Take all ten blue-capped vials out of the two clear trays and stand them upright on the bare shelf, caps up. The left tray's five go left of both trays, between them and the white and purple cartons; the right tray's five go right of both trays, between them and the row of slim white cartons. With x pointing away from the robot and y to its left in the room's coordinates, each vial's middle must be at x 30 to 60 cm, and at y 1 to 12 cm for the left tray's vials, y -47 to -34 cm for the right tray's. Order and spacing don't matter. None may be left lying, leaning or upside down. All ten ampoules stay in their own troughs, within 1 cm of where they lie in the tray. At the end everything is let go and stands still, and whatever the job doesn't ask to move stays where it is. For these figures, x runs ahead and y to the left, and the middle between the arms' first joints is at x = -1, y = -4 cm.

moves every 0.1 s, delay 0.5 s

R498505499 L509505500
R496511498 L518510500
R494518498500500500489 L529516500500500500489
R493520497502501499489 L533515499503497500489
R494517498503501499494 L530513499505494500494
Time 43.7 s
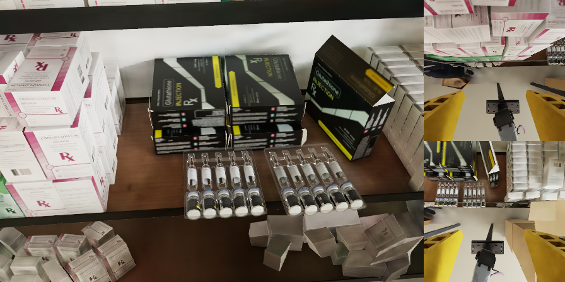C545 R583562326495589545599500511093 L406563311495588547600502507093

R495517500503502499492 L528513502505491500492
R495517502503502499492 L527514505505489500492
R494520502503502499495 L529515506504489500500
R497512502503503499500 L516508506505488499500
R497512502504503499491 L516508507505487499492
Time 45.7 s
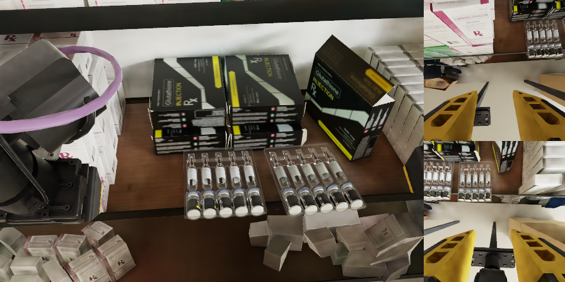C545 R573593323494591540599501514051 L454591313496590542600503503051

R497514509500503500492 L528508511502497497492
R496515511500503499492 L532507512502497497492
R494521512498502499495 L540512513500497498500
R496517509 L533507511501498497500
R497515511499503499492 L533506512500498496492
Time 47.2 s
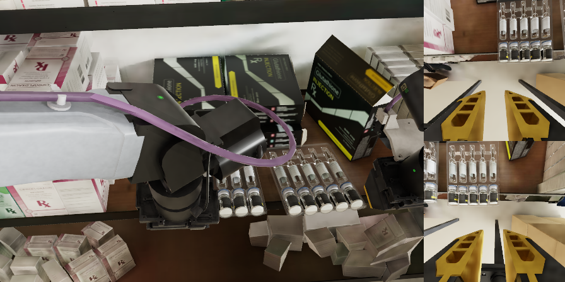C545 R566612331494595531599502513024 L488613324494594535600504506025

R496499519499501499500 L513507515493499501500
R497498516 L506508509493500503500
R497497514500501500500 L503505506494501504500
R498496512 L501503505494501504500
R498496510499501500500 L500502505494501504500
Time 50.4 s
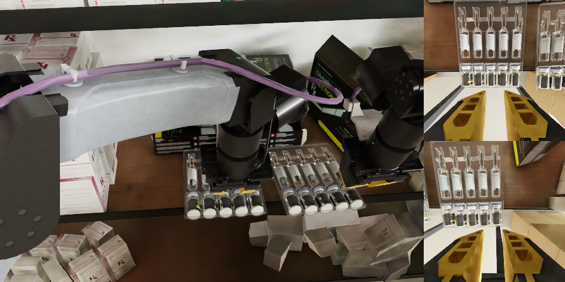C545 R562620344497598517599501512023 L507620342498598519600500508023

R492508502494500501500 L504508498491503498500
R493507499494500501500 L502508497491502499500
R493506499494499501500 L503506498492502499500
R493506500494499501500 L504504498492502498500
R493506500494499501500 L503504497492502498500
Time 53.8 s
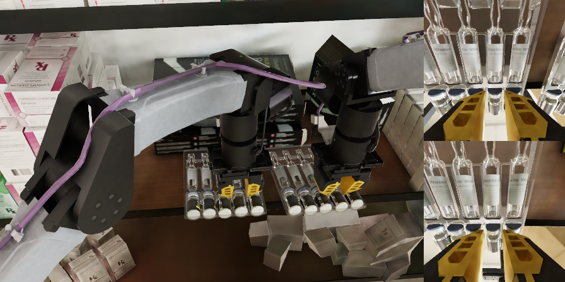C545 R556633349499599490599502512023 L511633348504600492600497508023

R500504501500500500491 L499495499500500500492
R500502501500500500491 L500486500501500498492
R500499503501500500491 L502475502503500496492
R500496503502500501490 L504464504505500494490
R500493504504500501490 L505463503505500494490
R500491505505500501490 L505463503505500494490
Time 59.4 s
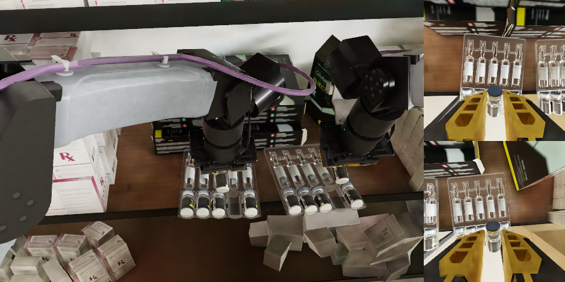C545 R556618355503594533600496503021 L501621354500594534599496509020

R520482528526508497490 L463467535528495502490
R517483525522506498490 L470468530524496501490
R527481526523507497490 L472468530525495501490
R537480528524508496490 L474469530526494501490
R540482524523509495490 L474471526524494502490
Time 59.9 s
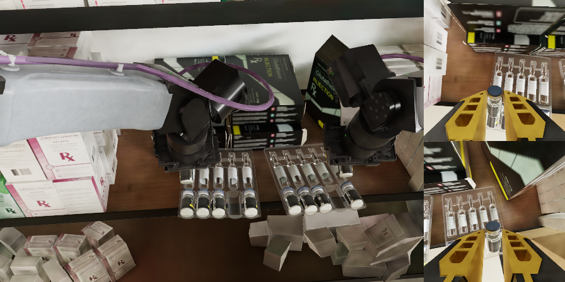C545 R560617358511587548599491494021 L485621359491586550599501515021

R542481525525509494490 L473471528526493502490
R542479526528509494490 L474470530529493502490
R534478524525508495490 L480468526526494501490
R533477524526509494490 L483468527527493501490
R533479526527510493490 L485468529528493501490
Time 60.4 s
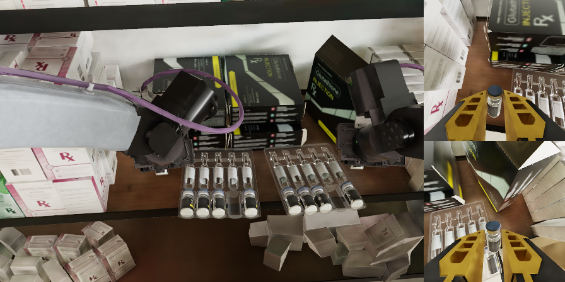C545 R569618362518576563598491484021 L473622365484575564598505520021

R534487522528512493490 L483476527529491503490
R534490519528514492490 L482483525529490504490
R524488517530513492490 L486490522528490505490
R518484517533513492490 L488492519528490505490
R513486513530511493490 L491490515525491503490
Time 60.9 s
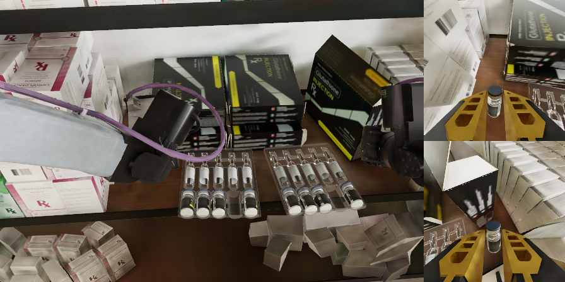C545 R582618367528560575595492471021 L465623370476559577597506525021

R509486510526509495490 L494487512522492501490
R505483509522507496490 L495485508519493500490
R504483507519505497490 L495486506516494499490
R503487505514504497490 L496490503512496499490
R503492503510503497490 L497493501509497499490
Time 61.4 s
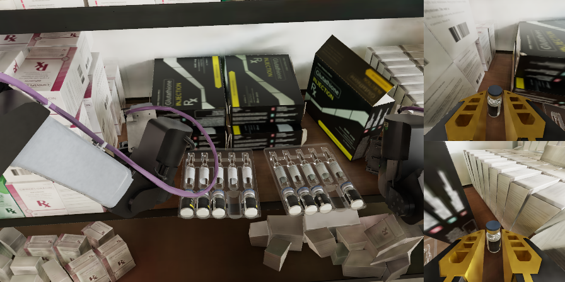C545 R590626369543541580590492456021 L461626375467536587594507533021

R502495503507502498490 L498495501507498499490
R501498502505501498490 L498497500506498500490
R501501502504501498490 L498499500504498500490
R501501502504501498490 L498498500504498500490
R501499502504501498490 L498496500504498500490
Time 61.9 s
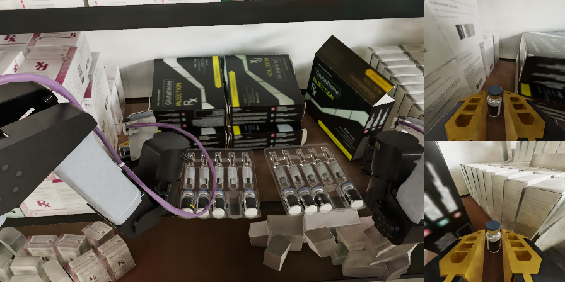C545 R591627371549527583587497450021 L460627377462522590592504539021

R501495503504501499490 L498494500504498500490
R501493503504501499490 L498493500503498500490
R501494503504501499490 L498493500503498500490
R501494503504501499490 L498493501503499500490
R501495503503501499490 L499494500
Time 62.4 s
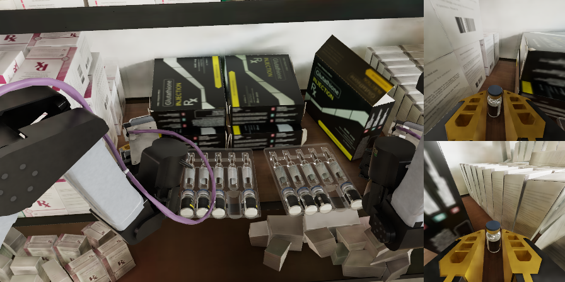C545 R591629370549525583586497450021 L460629377461519590592503539021

R501497503 L499496500
R500498503 L499498500
R500499502
hold
hold
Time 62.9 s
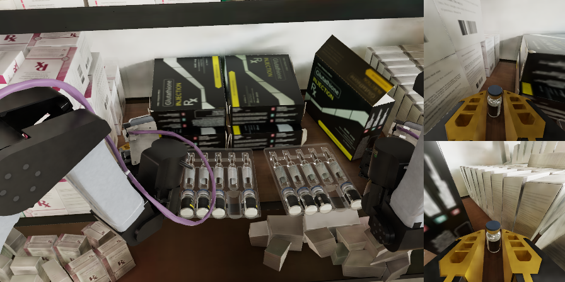C545 R591628371550523583586498449021 L460628377460517590592502540021

hold
R503503504 L500502500
R507506508 L500503500
R508507510 L500504499
R507507509 L500505499
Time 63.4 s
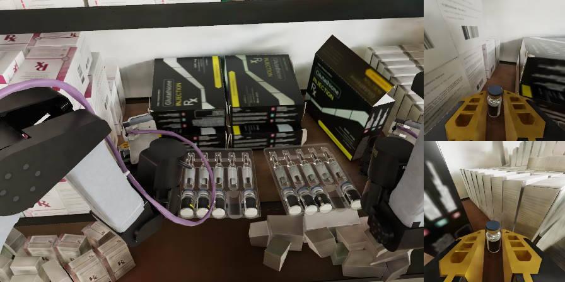C545 R591627371551522584586498449021 L459627377460516590592502540021

R503505506 L500505499
R501505504 L500505500
R499503502500497501514 L501503499500500500514
R499502502501497501510 L502503499500500500514
R496496499499496501506 L504498495498501498510
R494492496497496502500 L506494491495502497500
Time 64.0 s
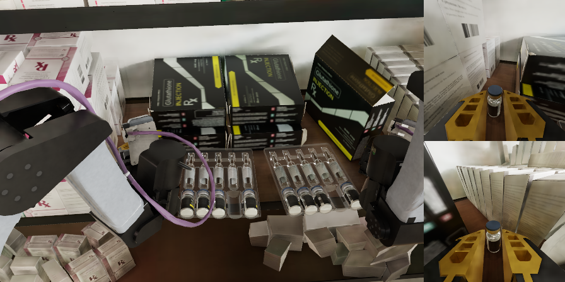C545 R593629374552521582585497447021 L459628377460516590592502540021

R490486490491494503500 L509488485489503495500
R487480485486492504500 L511478481486505493500
R481483481480490505500 L517474478482506490500
R476498478474489506500 L519483472477507490500
R474517473466488506500 L522499469472508492500
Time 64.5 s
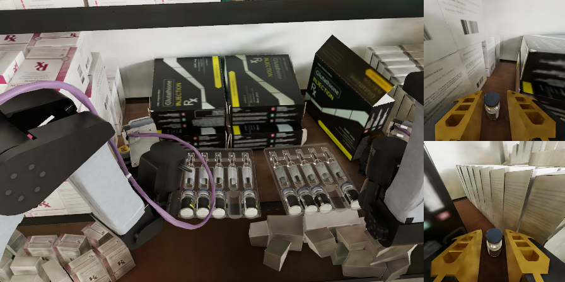C545 R593630374552521583585497447031 L460630376460517590592503540033

R474527470463489506500 L525505468470508493500
R474527471463490506492 L530505469470507492490
R473524471465490506492 L534502468471507492490
R481522474473493506500 L525498475478504493494
R483520473475494506500 L526497476480503494500
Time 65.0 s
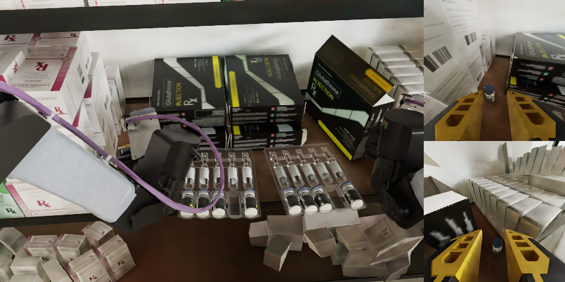C545 R589615371546529584588495454031 L465622369468534588594501534033

R483516473477495506500 L529497477480502494500
R481508477480495506500 L534496479481502494500
R480503478481495506500 L538501479480503494500
R481504477480496506500 L536509477477503497500
R483505477480496506500 L530511478477502498500
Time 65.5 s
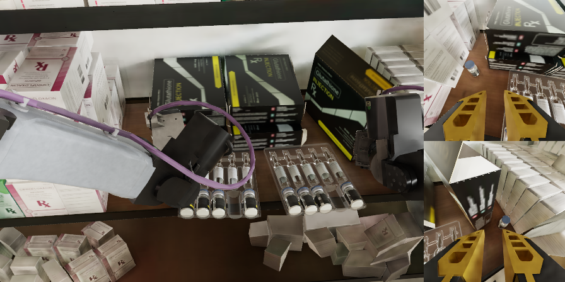C545 R580619365536557574593483468023 L478625361480561577597502524023

R484505476478496506500 L532507478476502497500
R485508473475496506500 L533505477474503496500
R484512473472495506500 L532506477471504495500
R485517472470494506500 L528508476470505495500
R491517472474496505500 L513509477475503498500
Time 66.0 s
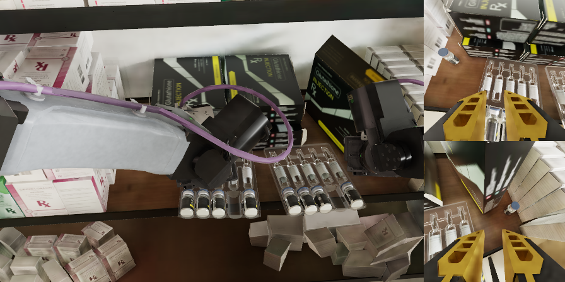C545 R573621361529572563596479479023 L494623357491575566598496518023

R492517472475495505500 L508511478476503498500
R493516474476495505500 L507511479476503498500
R494514477477495505500 L508509484478502498500
R495513478477495505500 L506508488478502497500
R497511477477495504500 L501506488478503497500
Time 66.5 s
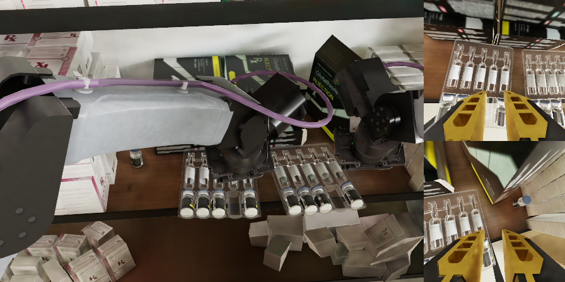C545 R568621359523585548597480490023 L511624355503588547599490513023

R498510478478496504500 L499505488478503498500
R499508478481497504500 L497503488482503499500
R499507477479496504500 L498503487481504498500
R499507477477496504500 L499503485478506497500
R499505478479496504500 L499501487481505498500
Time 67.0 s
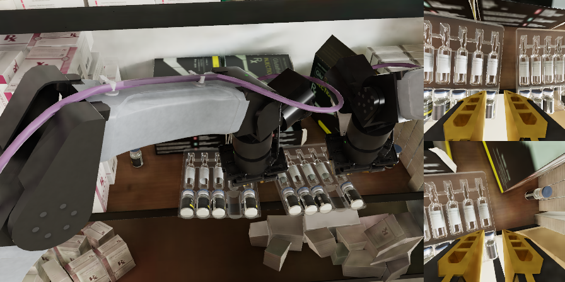C545 R564625357518593531598481500023 L517627352510595528598486510023

R499504476480497504500 L497500487482504498500
R500502474481497504500 L494498483482504499500
R500501476483498503500 L495496484485504499500
R501501477486499503500 L494497486488502500500
R502501477488500502500 L492498487490501501500
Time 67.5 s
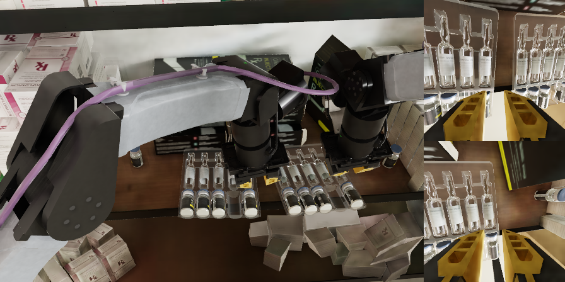C545 R563628358515597518598484508023 L520629352517598512598482509023

R502500478489501502500 L492498490492501501500
R502500479489501502500 L492498491492500501500
R502500479490501502500 L492498492493500501500
R502500481491501502500 L493498493494500502500
R502501483492501501500 L494499494495500502500
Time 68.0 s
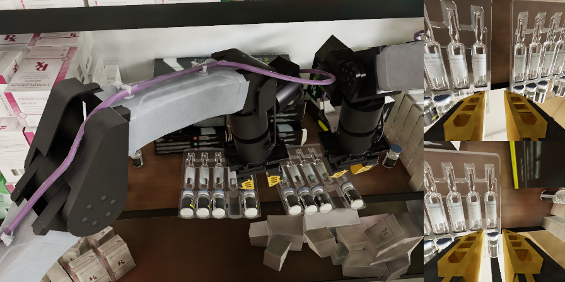C545 R562628357513599510598485513023 L521629351521598501598479507023

R502500487494501500500 L496499495497500502500
R501500492496500500500 L497501496
R501500496 L498501498
hold
hold
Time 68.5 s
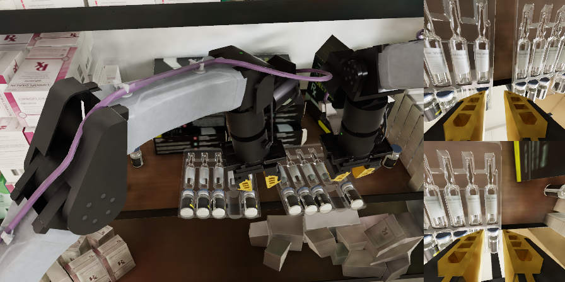C545 R563628355512599505598488514023 L520629349521598497598479507023

hold
hold
L501494501501500499500
L502488502502500498500
L502486507506500498500
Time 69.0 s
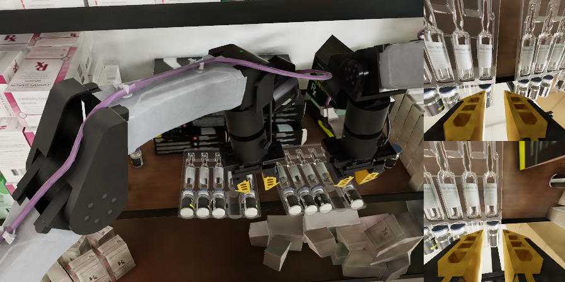C545 R563629352511599500598489514023 L519629348519598494598481508023

L502484512509499499500
L500484508511501500500
L498484503511503500500
L496484501510504500500
L497479503509505499500
L499478504508505498500
L499477505507504497500
L499478500504504497500
L499479496501503496500
L500478494500503496500
L500481496499502496500
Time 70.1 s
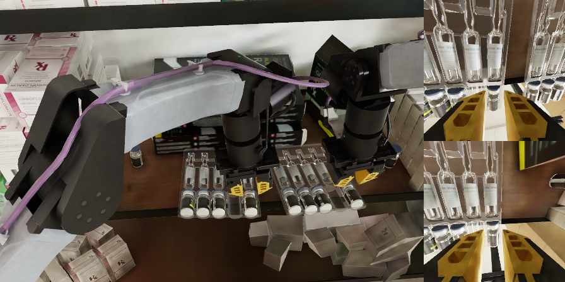C545 R563628352511599500598489514023 L516631348515599496599485505023

L500483498499501497500
L500486501499500497500
L501488504499500497500
L501492506499499497500
L501495504
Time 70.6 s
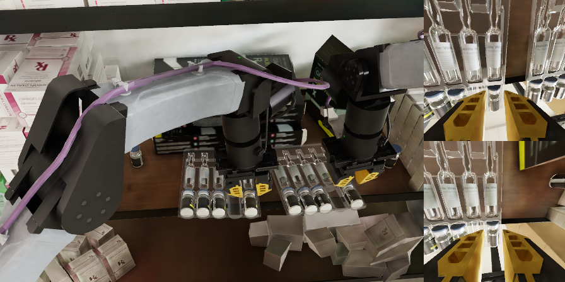C545 R563628352511599500598489514023 L516631347515599494599485501023

hold
hold
hold
hold
hold
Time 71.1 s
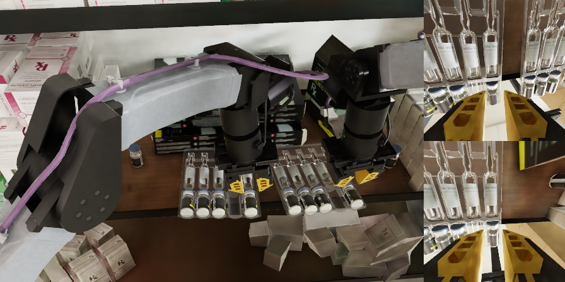C545 R563628352511599500598489514023 L516628348518598493598482501023

hold
hold
hold
hold
R500501499499500499500 L499503501500500501500
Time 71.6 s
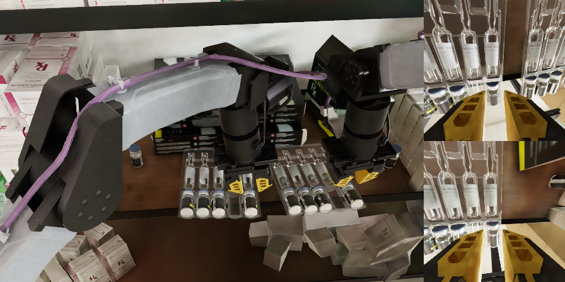C545 R563628352511599501598489514023 L516628347518598492598482502023

R501503499 L499506502
R501506498497500499500 L498512501499500503500
R501508497495500499500 L497516500498500503500
R501508498495500498500 L497515499498500503500
R501508497495500498500 L496512499498500503500
R501507496495500499500 L497507499
R501506495496500499500 L497507499
R501505495496500499500 L497506499
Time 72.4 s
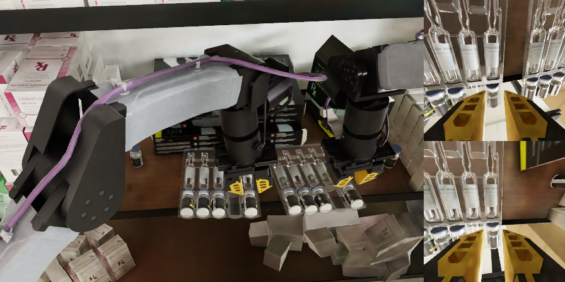C545 R563630352512599499598489514023 L516630348517598491599483502023

R501504495497500499500 L497506499
R501505494497500499500 L497506499
R501505493497500499500 L497506500
R501505493497500499500 L497505499
R502506493497500499500 L498505499
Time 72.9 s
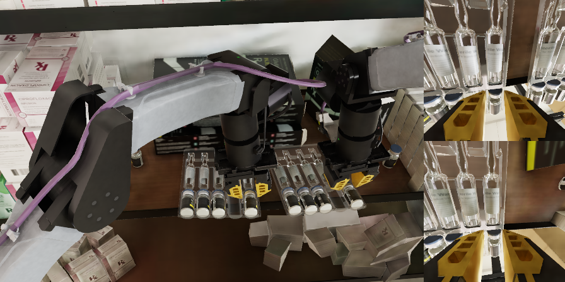C545 R563633353513599496598488515023 L516632347516598490599484503023

R502505492497500499489 L498504500500500502489
R502504492496500499489 L498503500500500501489
R502502493497500499492 L498496500501500500492
R502500493497500499493 L499488501502500499493
R502498494498500499493 L501477503504500497493
R502495495499500499490 L503465505506500495490
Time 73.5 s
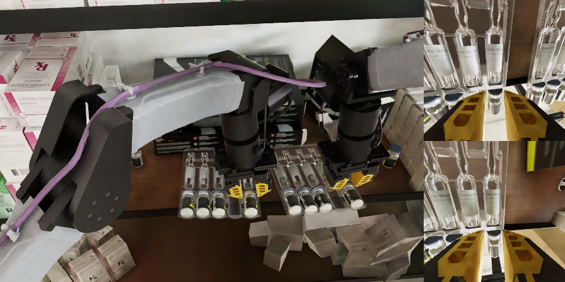C545 R563633353512599496598488515022 L516632347516598490599484502022

R501493496501500499490 L503465505506500495490
R501490497502500500490 L503465505506500495490
R501487498504500500490 L503465505507500495490
R501484498506500501490 L504464505507500494490
R501481500509500501490 L506461506508501494490
R501478502511500501490 L509458507510501493490
R500476505513500501490 L510454509514501492490
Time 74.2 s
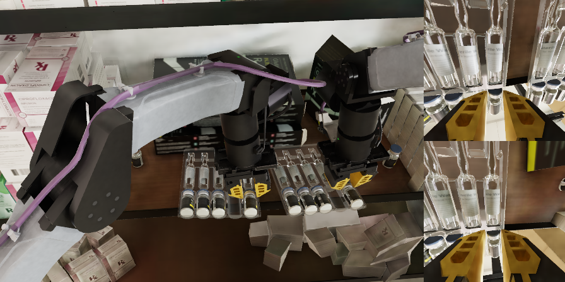C545 R563633353512599496598488515020 L516632347516598489599484502020

R500476505514501501490 L512451510518501491490
R500476506515501501490 L513449512522500490490
R501476508516501500490 L514449514525500490490
R501479508514501500490 L514457512522500491490
R501482506511501500490 L512465511518500492490
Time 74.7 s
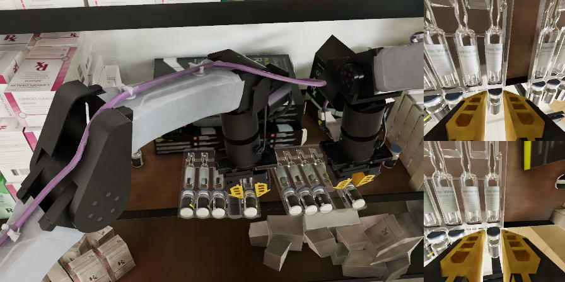C545 R563631352511599499598489514020 L516632347516598489599484502020

R502485504509501499490 L509472509514499493490
R502486503509501499490 L506474508511499494490
R502485502509501499490 L506473507511499494490
R502484503509501499490 L507470506511499493490
R501485504508501499490 L506469506510499494490
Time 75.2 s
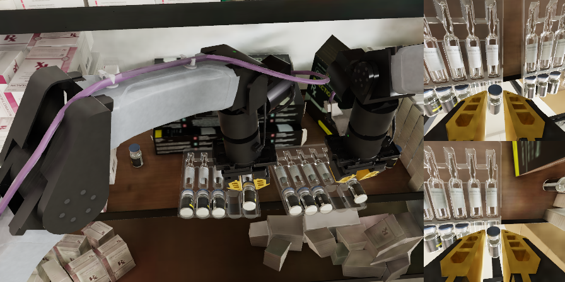C545 R563626353509599509599490513020 L515627348516599502599484499020

R501486505507501499490 L507469506510499494490
R502487504507501499490 L507470506509499495490
R502487504507501499490 L507470506509499495490
R502487504507501499490 L507470506509499495490
R501489504506501499490 L507471505508499494490
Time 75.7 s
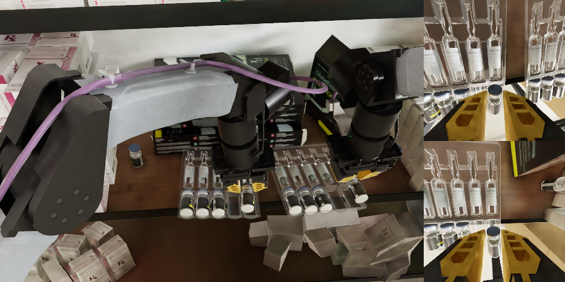C545 R563625352508599512599490513020 L514629348516599505599484498020

R501494503504501499490 L506474504507499494490
L506481503504499495490
L504491502502499497490
L502501501
L501503500
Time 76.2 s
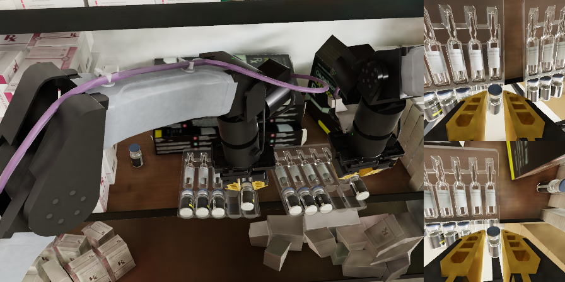C545 R563623353509598515599489512020 L514627349516598508599484498020

L501503500
L501503499
L501503499
L501504499
L501503499
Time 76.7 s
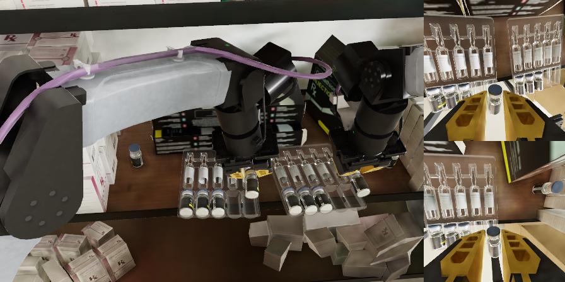C545 R564622353510598518599488511020 L516621350520597514598480497020

L501503500
L500503500
L500503500
L500503500
L500503500
L500503500
L500503500
L500503500
L500503500
R500494503504497502490 L501492504506500500490
R500488507509494504490 L502482507512499499490
R502482510515492506490 L499471510519499498490
R502478514520490508490 L494461511523499497490
R505480515522489510490 L484454514528500495490
R505484517523488510490 L478452521531500494490
R504487518523487510490 L469462526531501495490
R502487520523487509490 L465472530530501497490
R499486520521488508490 L468480530526500498490
